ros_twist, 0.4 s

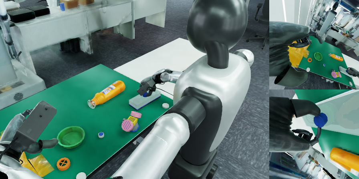R 485 -233 66, 0 -1 -100, 100 2 0, 32, tips 50 122 95, 38 140 133, 23 110 67, 1 114 69, -21 114 67. L 296 492 455, 1 -84 -54, -100 4 -9, 96, tips 58 -62 138, 79 -167 139, 47 -101 73, 25 -111 71, 5 -114 70. Camera -179 653 886, 53 -62 -58, -76 -65 0

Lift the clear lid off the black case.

right_twist: {linear: {x: -0.001, y: 0.000, z: 0.041}, angular: {x: 0.00, y: 0.00, z: 0.00}}
right_gripper: {position: 0.030}
right_thumb: {thumb_x: 0.000, thumb_y: 0.000, thumb_z: 0.000}
right_index: {index_x: 0.000, index_y: 0.000, index_z: 0.000}
right_middle: {middle_x: 0.000, middle_y: 0.000, middle_z: 0.000}
right_ring: {ring_x: 0.000, ring_y: 0.000, ring_z: 0.000}
right_little: {little_x: 0.000, little_y: 0.000, little_z: 0.000}
left_twist: {linear: {x: 0.000, y: 0.000, z: 0.000}, angular: {x: 0.00, y: 0.00, z: 0.00}}
left_gripper: {position: 0.096}
left_thumb: {thumb_x: 0.000, thumb_y: 0.000, thumb_z: 0.000}
left_index: {index_x: 0.000, index_y: 0.000, index_z: 0.000}
left_middle: {middle_x: 0.000, middle_y: 0.000, middle_z: 0.000}
left_ring: {ring_x: 0.000, ring_y: 0.000, ring_z: 0.000}
left_little: {little_x: 0.000, little_y: 0.000, little_z: 0.000}
